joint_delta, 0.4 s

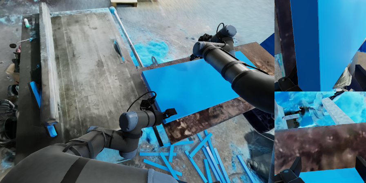R joints -103 -146 -56 -54 94 -17, 830 -603 34, 24 2 -97, 7 -100 0, 87. L joints -112 -129 -120 16 43 -46, 426 -228 57, 10 -83 -54, 7 -54 84, 88. Camera 263 70 713, 46 -20 -87, -22 -97 11

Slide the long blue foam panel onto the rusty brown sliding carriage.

R479486520513512481500 L471482539506518466500
